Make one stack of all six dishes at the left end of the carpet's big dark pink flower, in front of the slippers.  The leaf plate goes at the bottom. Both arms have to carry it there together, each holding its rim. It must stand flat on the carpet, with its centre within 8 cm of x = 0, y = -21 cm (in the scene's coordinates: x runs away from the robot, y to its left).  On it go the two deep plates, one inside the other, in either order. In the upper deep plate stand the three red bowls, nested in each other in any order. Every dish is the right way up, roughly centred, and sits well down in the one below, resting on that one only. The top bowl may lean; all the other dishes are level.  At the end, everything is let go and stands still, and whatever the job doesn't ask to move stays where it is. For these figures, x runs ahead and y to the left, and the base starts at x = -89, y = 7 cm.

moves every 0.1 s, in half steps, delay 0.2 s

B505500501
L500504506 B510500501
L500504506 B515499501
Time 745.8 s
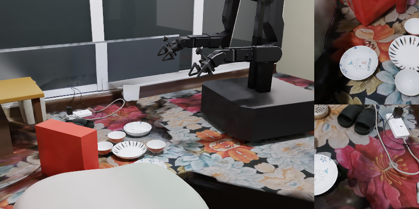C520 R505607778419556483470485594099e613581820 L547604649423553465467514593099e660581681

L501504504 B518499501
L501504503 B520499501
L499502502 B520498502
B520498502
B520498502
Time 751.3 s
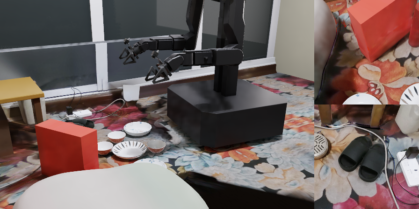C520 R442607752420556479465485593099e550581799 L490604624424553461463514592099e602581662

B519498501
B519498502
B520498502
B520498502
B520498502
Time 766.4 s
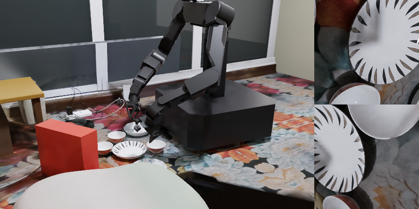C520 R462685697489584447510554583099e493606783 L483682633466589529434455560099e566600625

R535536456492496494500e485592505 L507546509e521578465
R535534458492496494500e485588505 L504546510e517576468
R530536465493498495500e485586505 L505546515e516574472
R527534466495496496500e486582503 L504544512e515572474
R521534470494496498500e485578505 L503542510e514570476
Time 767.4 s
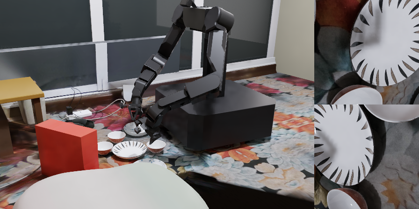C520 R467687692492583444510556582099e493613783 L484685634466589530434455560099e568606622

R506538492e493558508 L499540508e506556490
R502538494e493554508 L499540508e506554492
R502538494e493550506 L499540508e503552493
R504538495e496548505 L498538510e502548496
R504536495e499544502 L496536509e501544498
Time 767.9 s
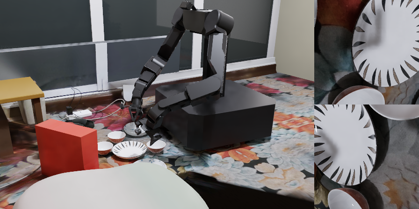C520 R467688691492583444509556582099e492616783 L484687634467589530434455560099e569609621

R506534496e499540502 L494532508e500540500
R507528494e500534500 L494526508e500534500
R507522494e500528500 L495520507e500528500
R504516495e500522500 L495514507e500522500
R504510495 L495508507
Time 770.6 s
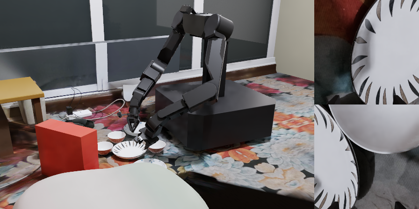C520 R462705688489582444511557581038e492621771 L481704639462587531434451557038e562617628

R527548429498498495500 L487548505
R529540434500498496500 L496548505
R527524440 L501536503
R529516445498496495500 L502528501
R529506449498496495462 L498514499499500497462
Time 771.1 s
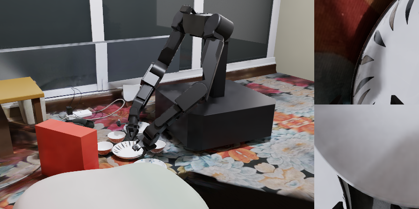C520 R461715683489582443512558581038e493620757 L478714641462587531433451556038e553619634

R538504455500498496462 L498506499499500497462
R544504462498496495477 L496500500498502499477
R548514477501498492500 L502504496498500499491
R549516477501498492500 L503504497498500499491
R549516477501498492500 L504504495497500497491
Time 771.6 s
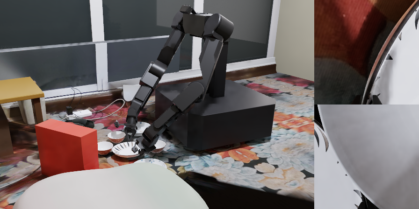C520 R458714679488580441510560579003e492617750 L477715641462587531434451556009e550618635

R549516477501498492500 L504504495
R550516477503498493498 L503504497
R550516477502498494498 L503506497
R550516477500498494498 L503506497
R550516477500498494498 L504506495
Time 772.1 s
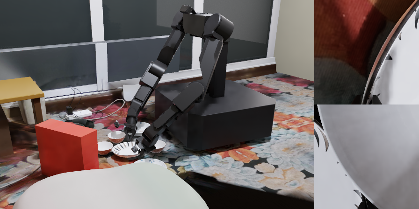C520 R458714679488580442511559580003e492617750 L477714641462587531434451556009e550618635

R550516477501496492498 L504506495
R550516477501496492498 L504506495
R550516477500498494498 L504506495
R550516477500498494498 L504506495
R550516477501498492498 L506506496
R552516478501498492498 L506506496
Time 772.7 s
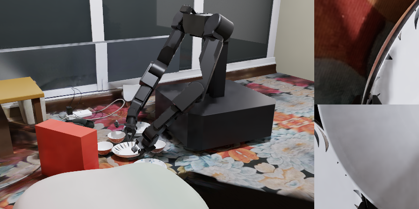C520 R458714679488580441510560580003e492617750 L477714641462587531434451557009e550618635

R551516476501498492498 L506506496
R551516476501496492498 L506506496
R500500500500500500498 L500500500500500500492 B500500500
hold
R504500495
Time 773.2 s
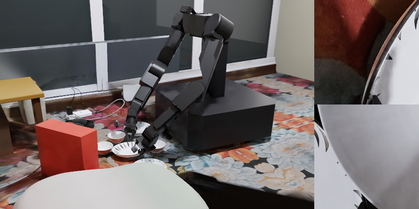C520 R458714679488580442511559580003e492617750 L477714641462587531434451557009e550618635

R505502498
R505502498
R507502499498500499514 L500500500500500500514
R507502499498500499510 L500500500500500500509
R512502496499500497513 L501498498501500503515
R518504499499502497506 L501494498502500505508
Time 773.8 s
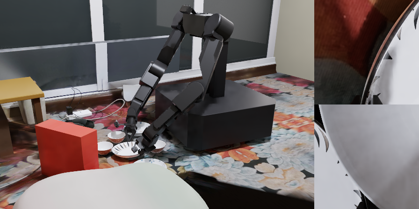C520 R458713678488580441510560580012e492617751 L477715641463588530433452556018e550618635

R528504496499504497512 L506494496504496506508
R540506497498504495510 L509490493507496509500
R542504492496504494509 L512492492507496509500
R539502490496506494500 L513492488508494508500
R530500491496506494500 L507492494506496507500
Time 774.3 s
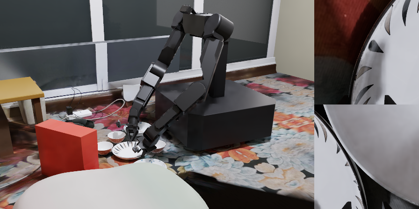C520 R463713677488581443513559580027e494620753 L478713640458585533434447554028e553619634

R524500495496504494500 L506494496504496506500
R514504502 L503496499
R509506504 L504498500
R508506506 L503498497
R508508506 L503498497
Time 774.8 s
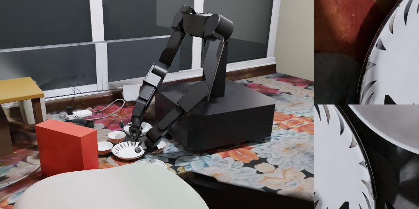C520 R466713676488580442515559579028e495621755 L479713640456583533435445552028e556619633

R508506506 L503498499
R508508506 L503498497
R509506504 L503498497
R508508506 L503500497
R508508506
R508508506
R508508506
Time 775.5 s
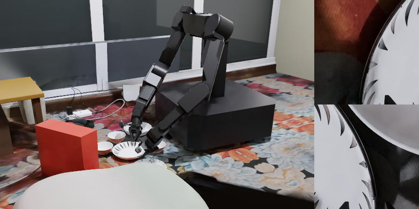C520 R466713676488580442515559579028e495621755 L479712639455583533435444551028e557619633

R509506504
R508508506
R509512504 L498504504
R509516504 L498510504
R510520502502502496493 L498516504501500498492
R512518492499502497493 L498520499500500496492
R517510479497500497490 L490514504499500497491
R523510477500500496494 L483506504
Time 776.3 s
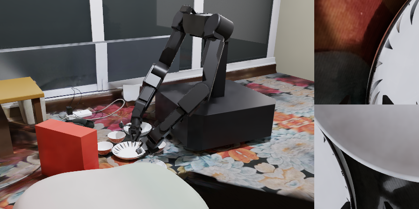C520 R464716680487580441515560579021e495621754 L480715639455583534435444551019e556619634

R530510474500500494481 L488504502498500499482
R533508473500500494483 L494504500498500499484
R535514482503502493495 L500504496
R537516483502502494500 L502506494
R537516483502502494500 L500506496
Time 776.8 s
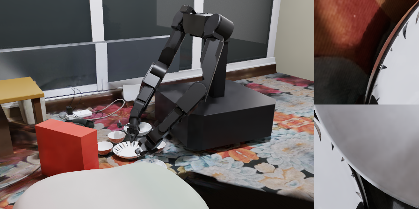C520 R462715678487579441514561578005e494620752 L478715640454582535436442550004e553619635

R537516483503502493500 L499506497
R539516484503500493496 L502506494
R537516485502500494496 L502506494
R539516484503502493496 L502506494
R537516483501502492496 L503508497
R537514483502500494496 L502506496
R539516484503502493496 L502506494
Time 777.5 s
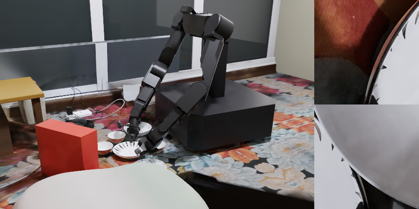C520 R462715678486579440514561578005e494620752 L478714640453581535436442550004e553619635

R539514484503502493496 L502506496
R539516484503500493496 L504508495
R539516484500500494496 L504508495
R538516486500502494496 L504506495
R538516486503502493496 L504508495
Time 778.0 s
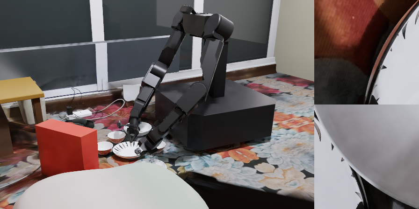C520 R462715678486579440514561578005e494620752 L478714640454581535436442550004e553619635

R500500500500500500496 L500500500500500500496
hold
R503500497
R504502500 L498502504
R504496491500498500496 L500496496
R505490483501496503496 L499492487
R507480468 L501486472499502502496
R506472455498494504496 L500480459
R502462442496494505496 L502474449497502501496
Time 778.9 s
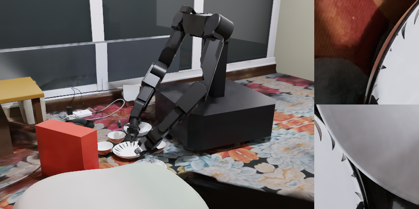C520 R463714677487581443512559580004e494619752 L479713639454581536436442551004e554619633

R501452435496494505497 L498468441
R498426441495494507497 L498444447494500504497
R498408454494492508497 L497424460492500503497
R491400479490490509497 L494416489495502507497
R488412508491492507497 L488424519498504506497
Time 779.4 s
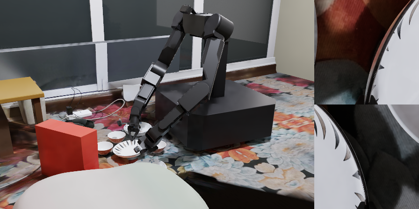C520 R463704670487582444509557582003e493619755 L479704632455582535436443552004e558617629

R485442537494494504497 L485452546498504504496
R480466552495496502497 L481474561
R474482567 L477492577
R472492577 L473498580
R480496563 L479502565
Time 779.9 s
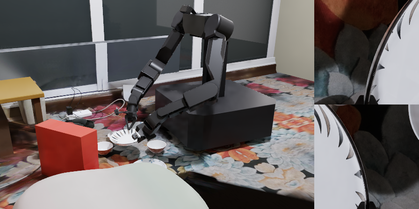C520 R457692682486580442503559581003e488618771 L473692643453581534437442552004e565618627

R489496543 L487502547
R498496516 L496500520
R500496506 L500502511
R504498502 L502502505
R504498502 L502504505
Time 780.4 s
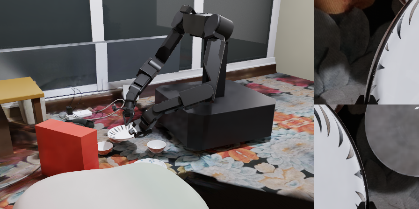C520 R454692690486580442503559581003e487617779 L470692651453581535437442552004e562620631

R504498502 L502504505
R504498502 L502502505
R502498501 L502502505
L503502503
L501504503
L501504503
L503504503
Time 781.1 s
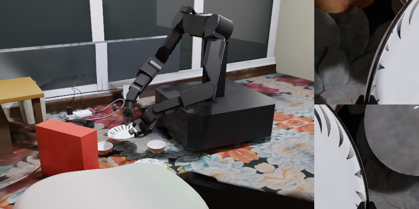C520 R454692690486580442504559580003e487617781 L470692652453581535438442552004e561620632

L501504503
L501504503
L501504503 B501498495
L501504503 B501495489
L503504503 B502493484
L503504503 B502491482
L501504503 B502491480
L502504501 B502491480
L501504503 B502491480
B503491480
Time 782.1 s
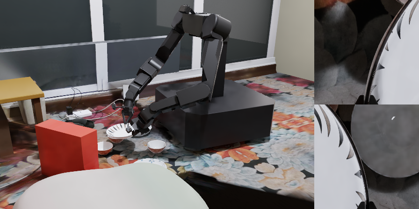C520 R452692697484580442507559580003e488617786 L466692658455581536440442555004e557620634

B503490480
L501504503 B503490480
B503490480
B503491481
B503491481
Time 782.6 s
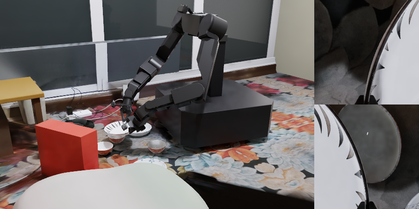C520 R448692707481580443511559580003e489617793 L461692667456581538443442558004e550620638

B503491481
B503491481
B503490480
B502490480
B502490480
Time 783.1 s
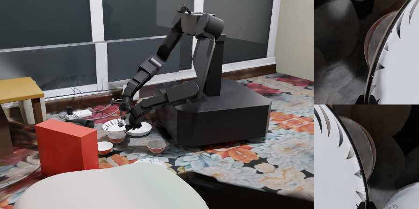C520 R445692716478580444515559579003e490617801 L456693676458581540446442561004e544620643

B503490480
B503491480
B503491481
B503491481
B503491481
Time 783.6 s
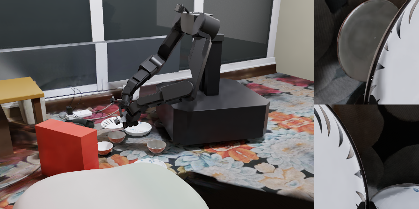C520 R442692726475580445519559578003e491617809 L451693686461581543449442564004e537620648

B503491481
B503491480
B503491480
B503490480
B503490480
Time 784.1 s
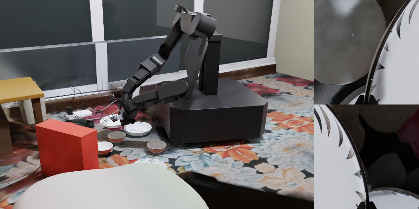C520 R440692735473580446522559577003e493617815 L447693694462582544452442566004e532620653

B503490481
B503491481
B503491480
B503491480
B503491480
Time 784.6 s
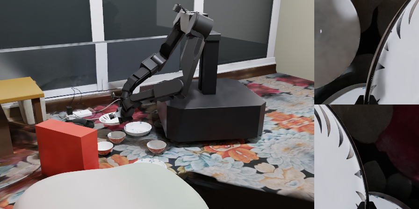C520 R439692744471580448526559576003e495617822 L444693703465582546455442568004e526620658

B503491480
B503491481
B503491481
B503491481
B503491480
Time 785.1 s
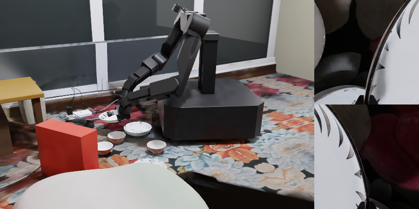C520 R437692755468580449530559575003e498617830 L440693714467582548459442570004e520620664

B502491480
B502491480
B502490480
B502490480
B502492486
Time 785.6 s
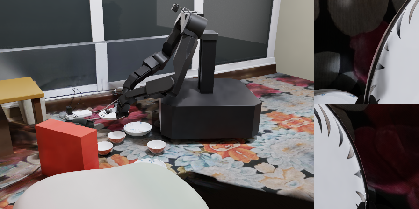C520 R437692765465580451533559573003e500617836 L437693723469582549462442572004e515620670

B501495492
hold
hold
hold
hold
